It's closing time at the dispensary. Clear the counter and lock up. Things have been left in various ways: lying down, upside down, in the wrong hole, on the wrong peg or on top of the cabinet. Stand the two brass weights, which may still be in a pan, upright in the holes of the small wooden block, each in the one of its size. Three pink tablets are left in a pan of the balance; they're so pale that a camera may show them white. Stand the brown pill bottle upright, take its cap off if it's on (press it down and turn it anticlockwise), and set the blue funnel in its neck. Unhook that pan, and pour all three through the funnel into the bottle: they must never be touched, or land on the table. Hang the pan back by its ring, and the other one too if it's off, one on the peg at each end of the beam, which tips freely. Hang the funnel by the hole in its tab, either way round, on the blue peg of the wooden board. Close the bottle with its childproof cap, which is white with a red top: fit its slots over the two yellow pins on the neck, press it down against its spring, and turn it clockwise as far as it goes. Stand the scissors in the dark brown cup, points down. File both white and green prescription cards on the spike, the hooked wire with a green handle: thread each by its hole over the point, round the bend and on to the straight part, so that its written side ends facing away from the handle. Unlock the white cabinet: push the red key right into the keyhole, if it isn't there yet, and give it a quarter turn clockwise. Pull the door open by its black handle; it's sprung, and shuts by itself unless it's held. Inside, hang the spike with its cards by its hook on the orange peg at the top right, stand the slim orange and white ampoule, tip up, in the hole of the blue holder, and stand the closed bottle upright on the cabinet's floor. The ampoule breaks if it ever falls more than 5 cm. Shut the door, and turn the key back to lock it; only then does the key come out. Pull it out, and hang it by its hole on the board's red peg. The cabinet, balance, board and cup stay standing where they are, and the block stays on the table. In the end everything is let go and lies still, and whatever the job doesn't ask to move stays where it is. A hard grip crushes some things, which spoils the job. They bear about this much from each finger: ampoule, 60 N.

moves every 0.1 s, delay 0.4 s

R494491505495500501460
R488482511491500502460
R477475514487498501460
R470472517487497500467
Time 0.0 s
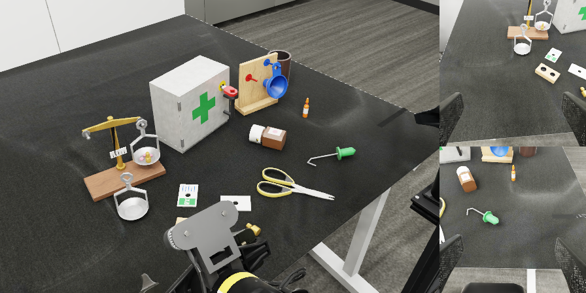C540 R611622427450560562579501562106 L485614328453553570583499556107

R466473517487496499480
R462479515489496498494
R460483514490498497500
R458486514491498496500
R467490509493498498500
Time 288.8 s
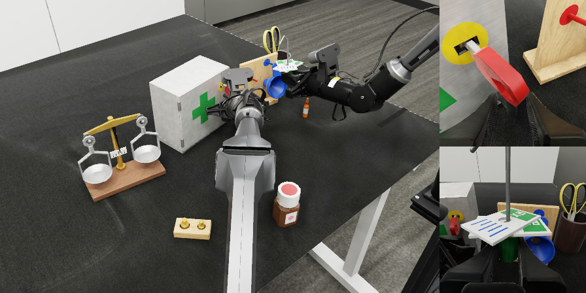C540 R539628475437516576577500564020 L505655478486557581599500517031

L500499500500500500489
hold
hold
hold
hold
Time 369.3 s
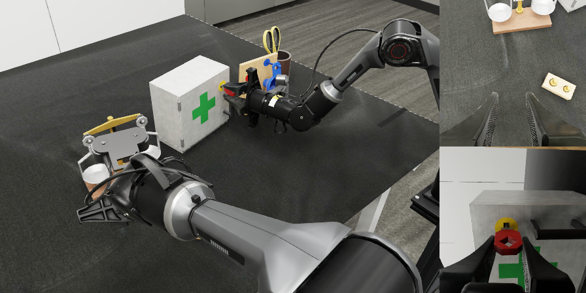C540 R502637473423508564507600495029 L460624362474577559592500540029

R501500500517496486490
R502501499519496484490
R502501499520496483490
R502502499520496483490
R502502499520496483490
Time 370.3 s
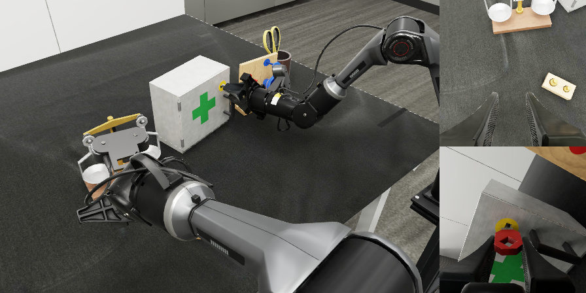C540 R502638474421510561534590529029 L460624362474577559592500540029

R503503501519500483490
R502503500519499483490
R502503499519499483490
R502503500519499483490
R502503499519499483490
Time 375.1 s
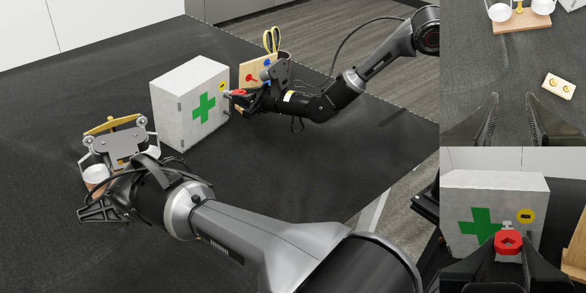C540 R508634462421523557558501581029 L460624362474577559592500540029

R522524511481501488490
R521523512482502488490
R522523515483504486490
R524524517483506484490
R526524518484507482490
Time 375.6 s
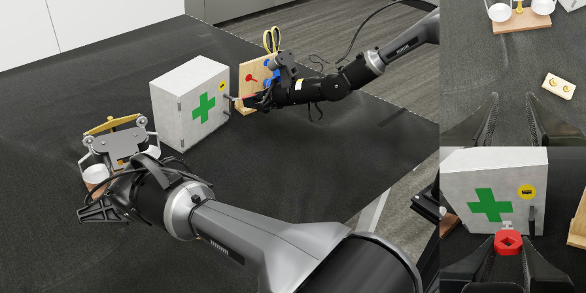C540 R515637460422545543555516582029 L460624362474577559592500540029

R526524519485508481490
R527525522487510480490
R528525524489511478490
R527522527491513477490
R525519529493514477490
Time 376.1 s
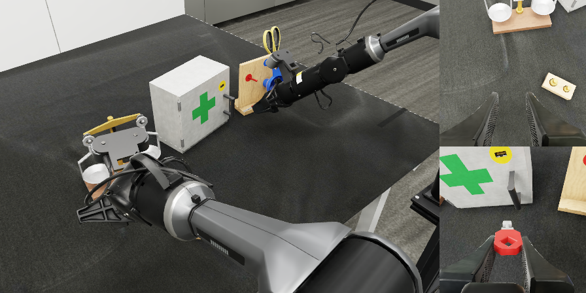C540 R522645463436571531562522575029 L460624362474577559592500540029

R518511534495514479490
R512506538497513481490
R509504529498510487490
R505501524498507493490
R503500521498505496490
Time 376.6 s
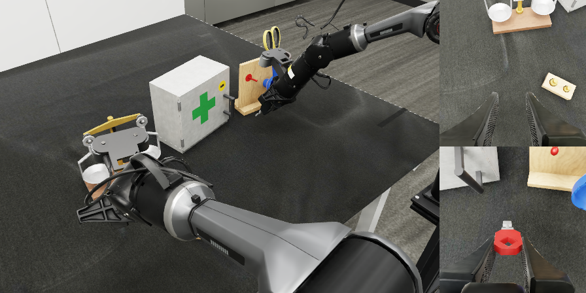C540 R528651472464588530575509565028 L460624362474577559592500540029

R500498522498505497490
R503501516498504498490
R503503514498504499490
R504504512498503499490
R503503513498503499490
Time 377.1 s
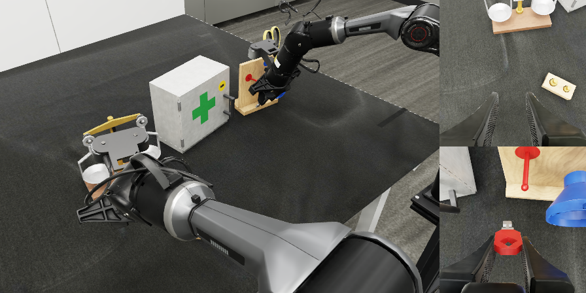C540 R527649480475591532580501560028 L460624362474577559592500540029

R503502513498503499490
R503502512498503499490
R504503512498503499490
R504503512497503499490
R505505510497503499490
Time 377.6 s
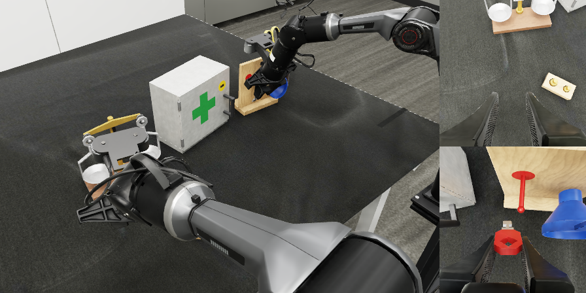C540 R524647484475591533580500560028 L460624362474577559592500540029

R507506507497503499490
R508507506498503499490
R508507506498503499490
R508507506498503499490
R508507506498503499490
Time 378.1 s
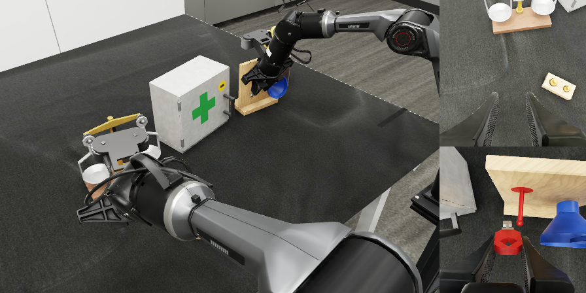C540 R523646486475591532580501560028 L460624362474577559592500540029

R506506504498503500490
R504504502
R502503500
R501503499
R501502499
hold
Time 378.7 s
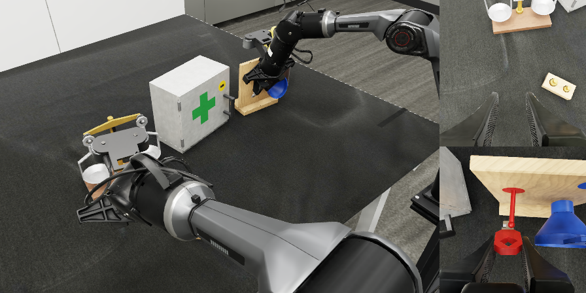C540 R524647488476592532581501558028 L460624362474577559592500540029

hold
hold
hold
R498498503
R497498505500499501490
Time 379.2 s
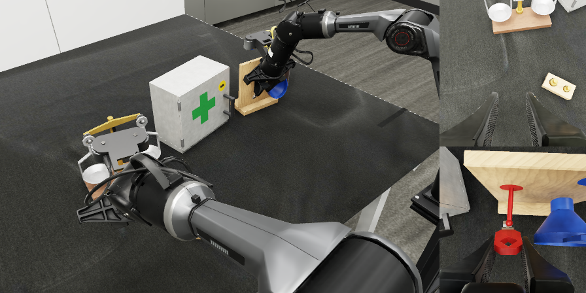C540 R525648488477592531582501558028 L460624362474577559592500540029

R497497505
R496495506
R495493507
R495493506
R497495504
R499496503
R499497502
R499497501
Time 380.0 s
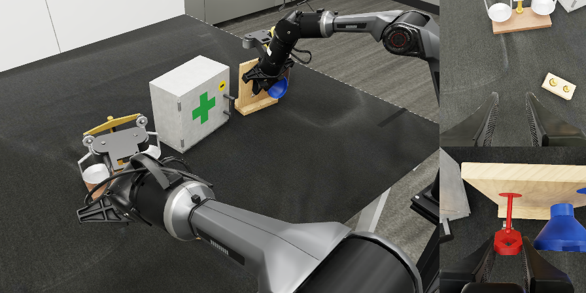C540 R524647489476592531582502558028 L460624362474577559592500540029

R499496501
R499496501
R499497501
hold
hold
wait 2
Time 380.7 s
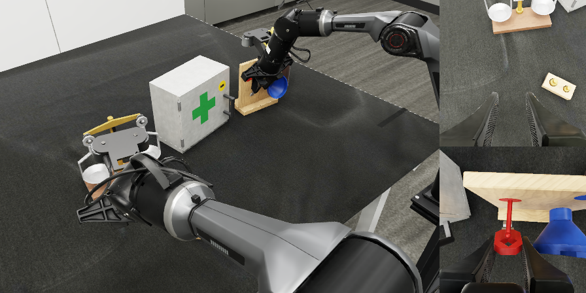C540 R523646490475592531581502558028 L460624362474577559592500540029

R499499501
R498498503
R497497505
R497497506
R497498506
R497500506500500501490
R497502506
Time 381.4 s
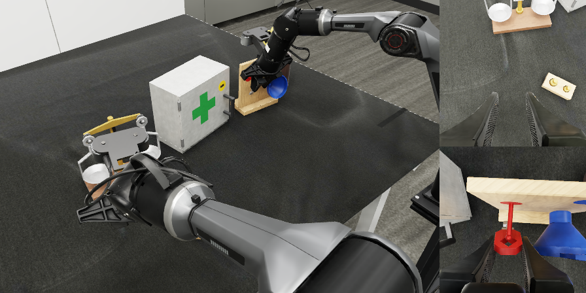C540 R523646491475592531581502558028 L460624362474577559592500540029

R496503506
R497502505
R499501503
hold
hold
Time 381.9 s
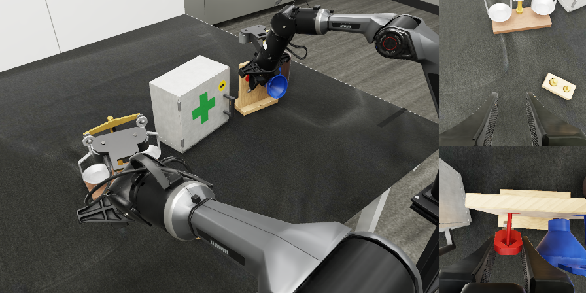C540 R521646493475592531581503558028 L460624362474577559592500540029

hold
R500500501500500500514
R500500501500500500513
R500500501500500500508
hold
hold
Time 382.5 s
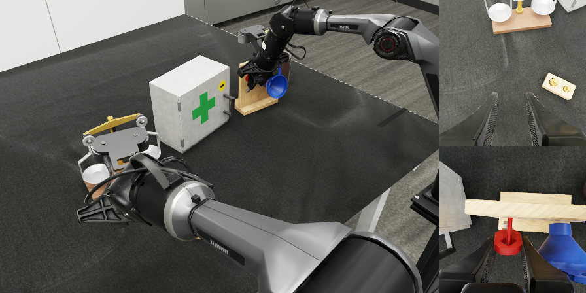C540 R521646494475592531581503558030 L460624362474577559592500540029

hold
hold
hold
hold
hold
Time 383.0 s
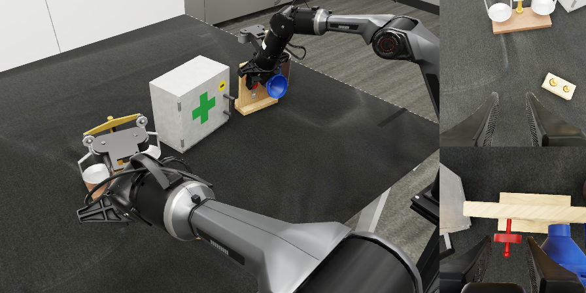C540 R521646494474592531581503558039 L460624362474577559592500540029

hold
hold
hold
hold
hold
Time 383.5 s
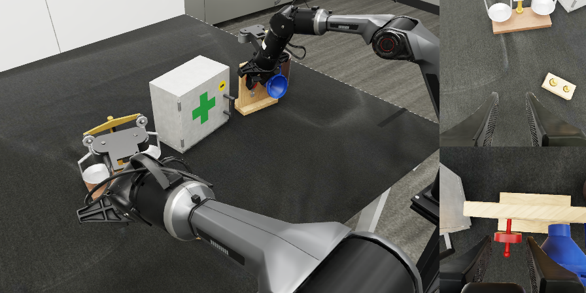C540 R521646494475592531581503558039 L460624362474577559592500540029

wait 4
R502485493
R504469486501499501500
R508458484
R509452482502498502500
R520458483502496499500
R531464484502495497500
R541468484503492497500
R547469485505491498500
R548475487505492499500
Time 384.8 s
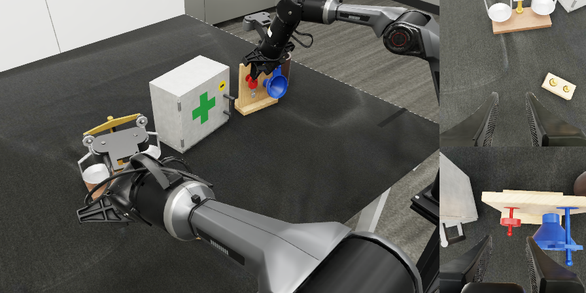C540 R524634490474591531581503559039 L460624362474577559592500540029

R545481489505493500500
R539486491504495501500
R538491490504495502500
R539493489504496503500
R538494489504496504500
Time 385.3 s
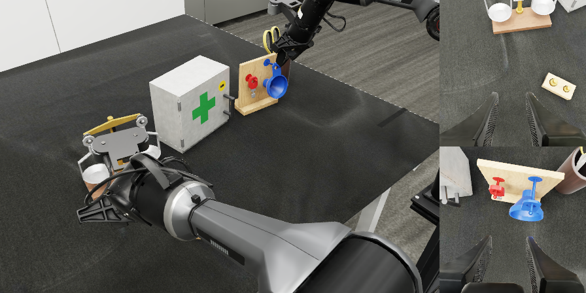C540 R541621484474591533574497567039 L460624362474577559592500540029

R538496487505497505500
R538499485505497506500
R536501485505497506500
R533504483506498507500
R529507482506499508500
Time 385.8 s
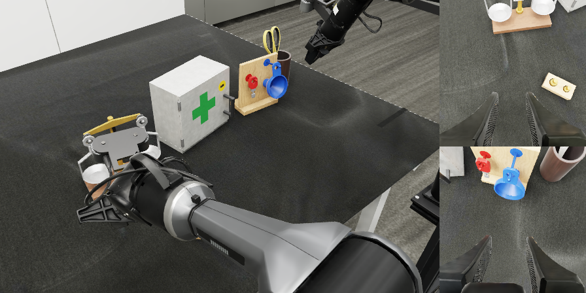C540 R559618479469589535569496572039 L460624362474577559592500540029

R524508483506499508500
R519507486505499507500
R512503492504500505500
R507504492503500504500
R505505492503500504500
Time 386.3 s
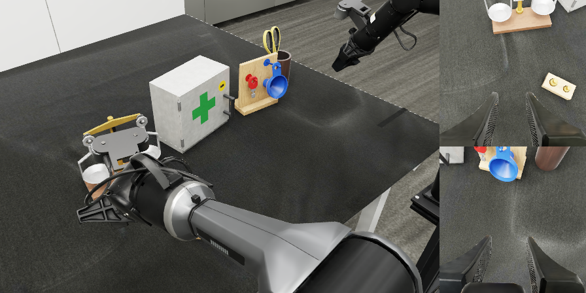C540 R574620471461583539568498574039 L460624362474577559592500540029

R505506492503500504500
R504505493503500504500
R503504494503500503500
R503504494503500503500
R503504494502500503500
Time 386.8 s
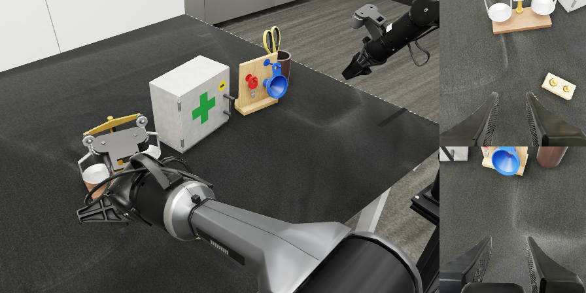C540 R577623467456580540567499574039 L460624362474577559592500540029

R503504495502500503500
R502503497
R502501499
hold
hold
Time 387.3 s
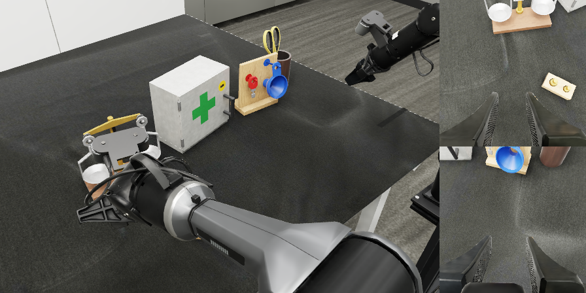C540 R578624464453578541566500575039 L460624362474577559592500540029

hold
hold
hold
hold
hold
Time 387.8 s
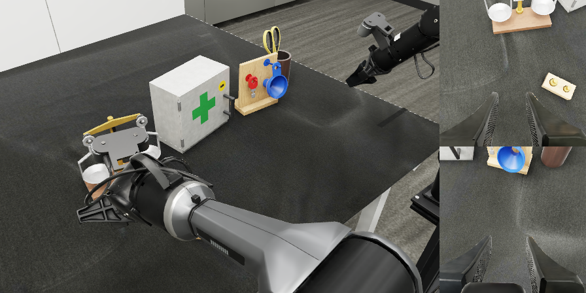C540 R579625464452577542566500575039 L460624362474577559592500540029

hold
hold
hold
hold
hold
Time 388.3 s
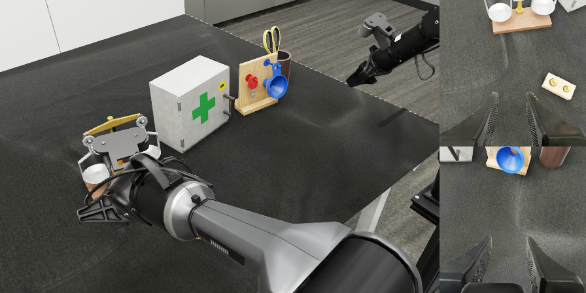C540 R579625464452577543566500575039 L460624362474577559592500540029

hold
hold
hold
hold
hold
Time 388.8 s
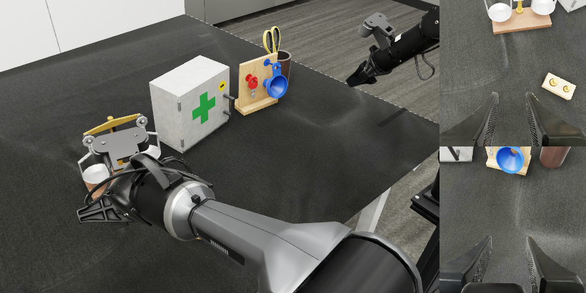C540 R579625464452577543566500575039 L460624362474577559592500540029

hold
hold
hold
hold
hold
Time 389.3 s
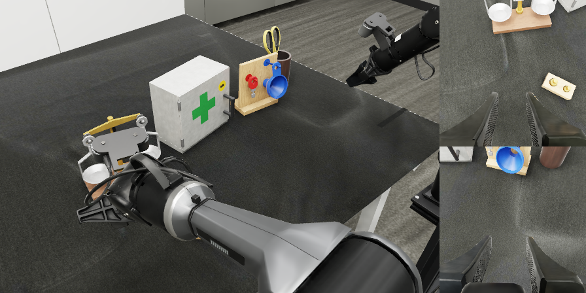C540 R579625464452577543566500575039 L460624362474577559592500540029

done
